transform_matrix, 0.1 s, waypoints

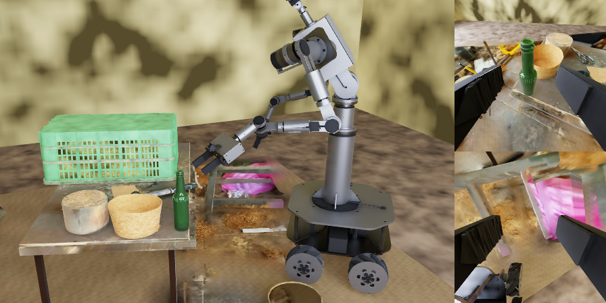R 529 -412 -47, 34 0 -94, 0 -100 0, 72. L 539 716 238, 64 59 -49, 67 -74 -1, 72. Base. Camera 48 2259 890, 23 -91 -34, -97 -24 0
right matrix: 0.941 0.002 0.338 0.529 0.003 -1.000 -0.002 -0.412 0.338 0.003 -0.941 -0.047; gripper: 0.072
left matrix: 0.368 0.672 0.643 0.539 0.322 -0.741 0.590 0.716 0.872 -0.010 -0.489 0.238; gripper: 0.072
base: 0.000 0.000 0.000

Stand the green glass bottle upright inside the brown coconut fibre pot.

right matrix: 0.941 0.003 0.338 0.529 0.004 -1.000 -0.002 -0.412 0.338 0.003 -0.941 -0.047
left matrix: 0.326 0.697 0.639 0.546 0.320 -0.717 0.619 0.735 0.889 0.003 -0.457 0.241
base: 0.000 0.000 0.001
